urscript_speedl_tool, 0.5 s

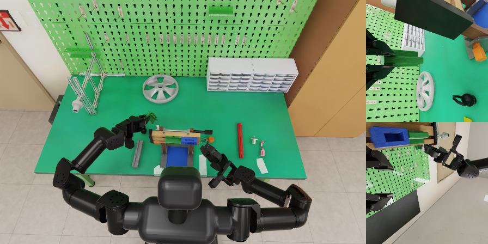R 111 1075 529, -70 -44 56, 38 -90 -22, 44. L -223 1117 746, 47 50 72, -87 16 46, 18. Camera 1428, 0 84 54, 100 0 0

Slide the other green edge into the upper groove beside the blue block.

speedl(in_tool([-0.032, 0.020, 0.052, -0.22, -0.16, -0.01]), a=5) # right
rq_move(152) # right
speedl(in_tool([-0.039, -0.110, -0.018, 0.05, -0.16, 0.01]), a=5) # left
rq_move(246) # left
